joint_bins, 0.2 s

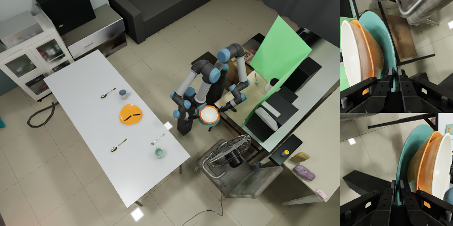R joints -186 -103 -133 -51 -318 23, -320 106 78, 28 71 -64, 24 60 77, 7. L joints -90 -102 148 -90 -70 -72, -220 333 80, -34 -68 -65, 28 58 -76, 6. Camera -797 1162 2086, 35 -29 -89, -64 -77 -1

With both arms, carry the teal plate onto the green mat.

135 131 125 125 129 132 1 135 125 130 128 131 132 0
